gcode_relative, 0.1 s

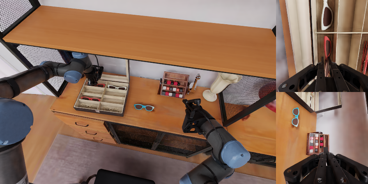R 574 -246 265, 81 39 -44, 47 3 88, 0. L 731 349 49, 6 0 -100, -100 -5 -6, 13. Camera 217 -73 855, 52 10 -85, 19 -98 0

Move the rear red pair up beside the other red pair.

T1 G91 G1 X0.0 Y0.0 Z0.0 A0.0 B0.0 C0.0 S0.2
T2 G91 G1 X-0.3 Y0.0 Z5.6 A0.0 B-0.6 C0.0 S0.0
